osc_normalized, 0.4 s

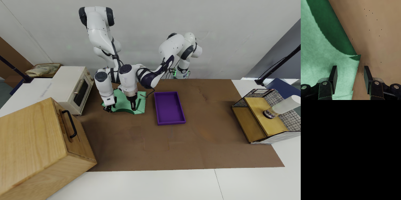R 555 -301 16, 6 -5 -100, 92 -39 7, 45. L 580 -115 86, 7 6 -100, -99 -12 -8, 45. Camera 1017 -31 799, -58 4 -82, 2 100 4

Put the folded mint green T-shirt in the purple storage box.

[0.001, 0.000, -0.001, 0.000, 0.000, 0.000, -0.01, -0.001, -0.001, -0.005, 0.002, 0.010, -0.004, 0.00]
